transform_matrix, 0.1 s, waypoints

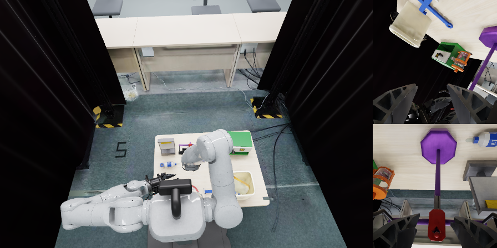R 418 -81 275, 63 -2 -77, 3 100 0, 47. L 251 23 223, 33 -92 -21, 79 39 -48, 41. Camera -155 -43 1414, 56 -1 -83, -5 -100 -2
right matrix: -0.774 0.035 0.633 0.418 0.026 0.999 -0.024 -0.081 -0.633 -0.002 -0.774 0.275; gripper: 0.047
left matrix: -0.522 0.786 0.331 0.251 0.005 0.390 -0.921 0.023 -0.853 -0.480 -0.207 0.223; gripper: 0.041

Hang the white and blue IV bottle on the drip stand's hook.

right matrix: -0.772 0.036 0.635 0.382 0.026 0.999 -0.026 -0.070 -0.636 -0.004 -0.772 0.307; gripper: 0.060
left matrix: -0.526 0.781 0.336 0.251 0.001 0.395 -0.919 0.023 -0.850 -0.483 -0.208 0.222; gripper: 0.042
